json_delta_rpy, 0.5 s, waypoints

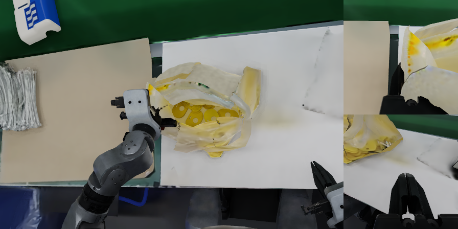R 156 -130 80, 84 39 -38, 42 -91 0, 0. L 298 201 96, 78 2 -63, 5 -100 3, 5. Camera 152 -11 711, 16 27 -95, 5 -96 -26

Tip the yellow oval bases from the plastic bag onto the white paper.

{"right": {"position": {"x": 0.1, "y": 0.2, "z": 0.2}}, "left": {"position": {"x": 6.6, "y": -7.6, "z": 55.9}, "rotation": {"roll": -7.8, "pitch": -1.7, "yaw": -10.5}, "grip": 0.00}}
